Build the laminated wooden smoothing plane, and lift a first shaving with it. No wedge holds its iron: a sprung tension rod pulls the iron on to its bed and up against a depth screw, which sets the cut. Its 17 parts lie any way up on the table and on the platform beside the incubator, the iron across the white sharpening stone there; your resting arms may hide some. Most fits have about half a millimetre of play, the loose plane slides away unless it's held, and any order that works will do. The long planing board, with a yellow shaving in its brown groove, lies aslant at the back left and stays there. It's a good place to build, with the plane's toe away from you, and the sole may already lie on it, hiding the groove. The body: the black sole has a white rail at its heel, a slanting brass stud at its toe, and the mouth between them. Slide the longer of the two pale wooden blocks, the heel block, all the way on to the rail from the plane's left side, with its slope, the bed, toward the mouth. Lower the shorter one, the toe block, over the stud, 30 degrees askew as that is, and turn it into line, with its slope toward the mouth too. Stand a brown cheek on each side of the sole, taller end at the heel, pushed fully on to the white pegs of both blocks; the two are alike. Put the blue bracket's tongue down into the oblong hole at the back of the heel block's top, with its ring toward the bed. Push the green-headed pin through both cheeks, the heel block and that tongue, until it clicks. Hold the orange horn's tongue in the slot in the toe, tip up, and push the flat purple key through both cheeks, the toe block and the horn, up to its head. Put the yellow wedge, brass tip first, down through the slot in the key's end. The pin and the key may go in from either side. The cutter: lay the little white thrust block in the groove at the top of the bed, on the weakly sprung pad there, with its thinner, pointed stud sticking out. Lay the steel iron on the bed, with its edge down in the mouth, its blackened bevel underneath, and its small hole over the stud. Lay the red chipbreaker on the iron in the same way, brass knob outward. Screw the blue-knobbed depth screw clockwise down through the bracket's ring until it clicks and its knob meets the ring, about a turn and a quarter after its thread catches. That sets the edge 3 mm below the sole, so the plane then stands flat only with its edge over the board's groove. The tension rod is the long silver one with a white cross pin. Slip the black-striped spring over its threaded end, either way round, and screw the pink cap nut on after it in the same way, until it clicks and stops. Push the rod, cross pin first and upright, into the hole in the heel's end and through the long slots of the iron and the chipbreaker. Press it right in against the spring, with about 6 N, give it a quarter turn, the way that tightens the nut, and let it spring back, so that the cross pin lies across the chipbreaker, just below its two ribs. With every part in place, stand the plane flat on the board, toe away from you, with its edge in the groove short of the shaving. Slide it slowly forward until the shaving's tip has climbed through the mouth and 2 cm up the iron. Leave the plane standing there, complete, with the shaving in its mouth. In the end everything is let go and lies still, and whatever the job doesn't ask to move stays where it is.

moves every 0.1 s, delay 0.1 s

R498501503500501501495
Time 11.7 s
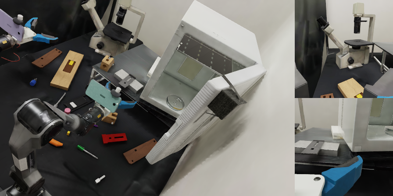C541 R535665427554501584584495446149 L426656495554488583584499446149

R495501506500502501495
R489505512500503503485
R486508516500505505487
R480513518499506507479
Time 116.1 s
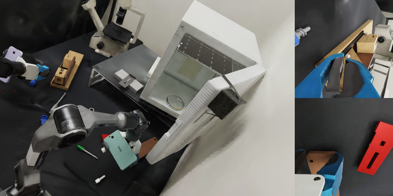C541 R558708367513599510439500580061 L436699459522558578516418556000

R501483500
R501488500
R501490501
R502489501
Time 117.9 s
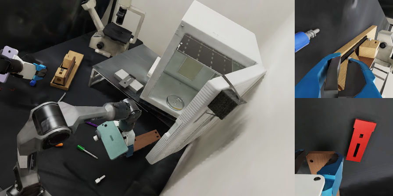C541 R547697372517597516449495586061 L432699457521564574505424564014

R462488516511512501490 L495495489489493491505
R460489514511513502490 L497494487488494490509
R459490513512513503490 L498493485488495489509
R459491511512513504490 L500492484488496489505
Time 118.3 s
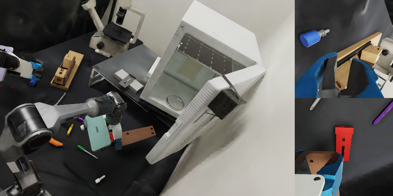C541 R534692375519595523462486591061 L429698453521571568493432573025

R459492513513514505490 L503490481487496488508
R460492516513515506490 L506488478486496487507
R469494514511512505490 L506489481489497489500
R475493521512513507490 L510486478488498487500
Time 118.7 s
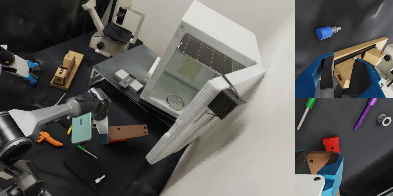C541 R521688378519593532477473593061 L429696447526577559481444581032

R477490529513513508490 L511482475487498485500
R484492525511511506490 L511483480489499488500
R484489530511511507490 L513480478489500487500
R484486534512511508490 L515477476489501486500
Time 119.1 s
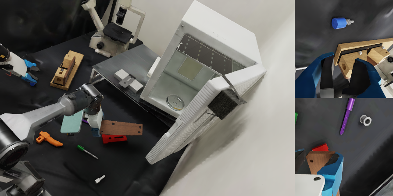C541 R514686385517591539492462592061 L430692440534580550473458586032

R487487531511510507490 L514478479491501487500
R483488533511511509490 L516477477490501487500
R480488534511511511490 L517476475489502486500
R483490530510509509490 L515478478491502487500
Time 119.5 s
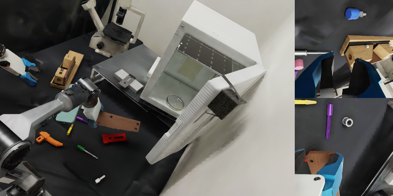C541 R508681394515587547506452587061 L433687433543580541468471590032

R481489531510510511490 L515485477489502489500
R478488532510510512490 L515491477487502490500
R480489529509509511490 L514494480488502492500
R477488529509509512490 L516497480486502492500
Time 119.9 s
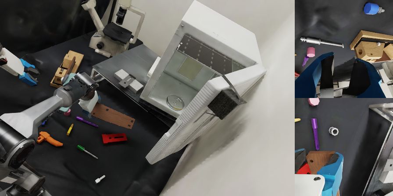C541 R501677402511583554523445580061 L436686426551581529467487593032

R474487530509510513490 L516501481484502492500
R477489527508508512490 L515502484486502493500
R475487527508509513490 L517501484486502492500
R472486528508508514490 L518501483484502492500
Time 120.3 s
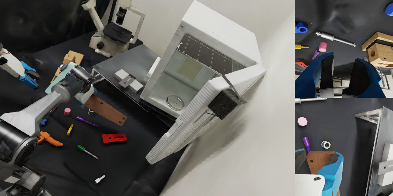C541 R493673409506580560537442573061 L439686421557580517468503595032

R475488525507508513490 L516501486486501493500
R472487525507508514490 L518497487486501491500
R470486525507508515490 L519493489485500489500
R473488523506507514490 L518492491487500490500
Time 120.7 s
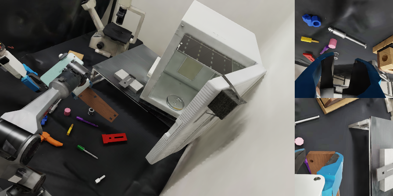C541 R484668415501576565552444565061 L443686417564577504468521592032

R471486523506507515490 L519487494487500489500
R468485523506507516490 L520483497487499487500
R471487521505507515490 L518484499488499488500
R468485521505507516490 L518481501490499487500
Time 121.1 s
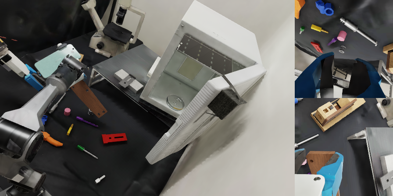C541 R474664421494572569565450557061 L448682416572569495470537588032

R467485520504506517490 L517480503491498487500
R469486518504506516490 L515481504491498488500
R472487516504505515490 L512484505493498491500
R476489514503504513490 L509488504495499493500
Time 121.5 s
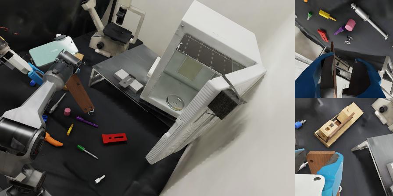C541 R464659425488568572576459551061 L452677417580560492473547584032

R480490513502503511490 L507491503497499494500
R483492512502503509490 L506492503497500495500
R486493511502503507490 L506494502498500496500
R489496509501502506490 L505494502498500497500
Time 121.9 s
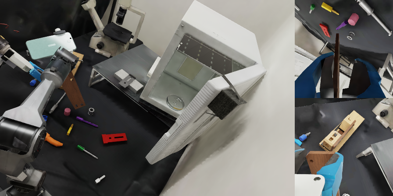C541 R459656427484566574581466548061 L453675418582557491474550583032

R491496509501502505490 L505495502498500497500
R493496509501502505490 L504496502
R491497508501502505490 L504495502
R491496509502501505490 L504496501
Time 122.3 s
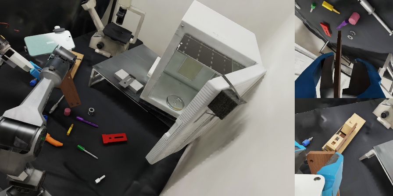C541 R456655428482565574583470546061 L453675418582556491474551582032

R492497508502501504490 L504497501
R495498508501501503490 L502498501
R497499507 L501498501
R499500506
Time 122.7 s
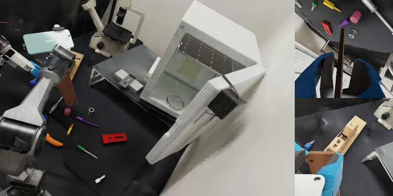C541 R454654428481564575584472545061 L454674418583555490475552582032

R499501505
R499501505
R499501505
R499499504
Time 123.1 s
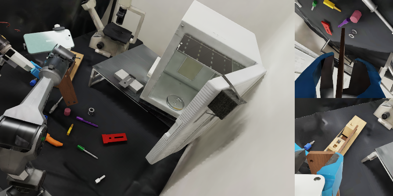C541 R454655429481564574585472545061 L454674418583555490475552582032

R499498503
R500498501
hold
hold
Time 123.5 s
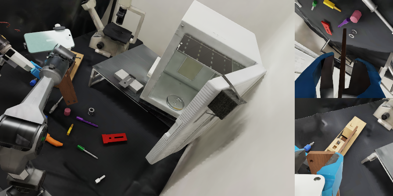C541 R454654430481563575585473545061 L454674418583555490475552582032

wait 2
L506506499
L512511497
L516515497
L516517497501499501500
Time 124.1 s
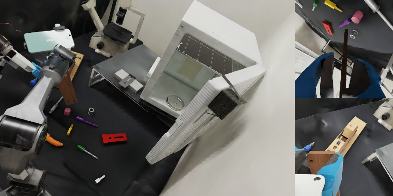C541 R454654430481563575585473545061 L457676417583554489476553582032

L514516499
L509512499
L507510500
L507509500
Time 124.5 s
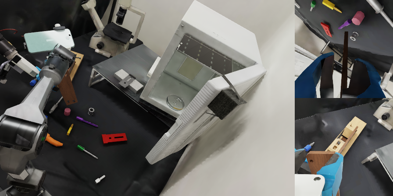C541 R454654430481563575585473545061 L460679416583555490476552582032

L508509500
L506508500
L506508500
L506509500
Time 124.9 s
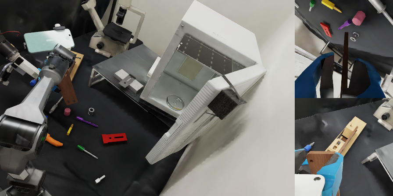C541 R454654430481563575585473545061 L462680416583555490476552582032

L506508500
L503507500
L501506500
L500505500501500500468
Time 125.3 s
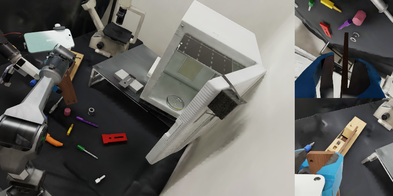C541 R454654430481563575585473545061 L464681416583555490476552582032

L500505500501500501468
L500506500501500501482
L500504499500500500492
L500504498500500501492
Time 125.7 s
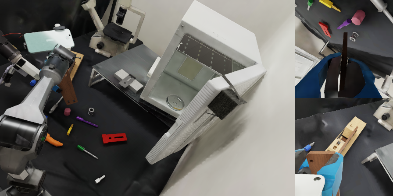C541 R454654430481563575585472545061 L464681417583555491475552582009

L499503498500500501492
L499503498
L499502498
L499502498
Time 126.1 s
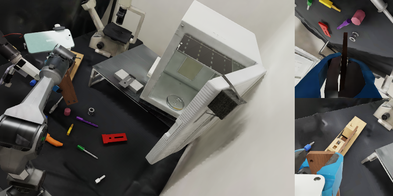C541 R454654430481564575585472545061 L464681417583555491475551582009

L499502499
hold
hold
R499499501501500500515
R499499501501500500515
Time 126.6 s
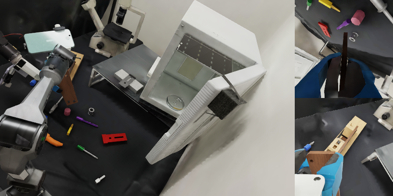C541 R454655430481564575585472545064 L464682417583555491475551582009

R500499501501500500511
R500502499 L501495502
R499504498 L502493503
R500504498 L502493503
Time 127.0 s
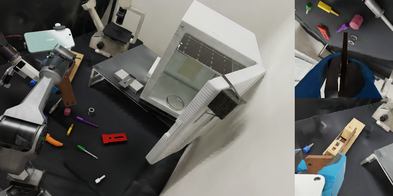C541 R454653430481562576585472544074 L463684416582557491475551582009

R501500493 L502494502
R503496489 L502494502
R504490483 L502494502
R505488478 L502495502
R506487478 L501497501
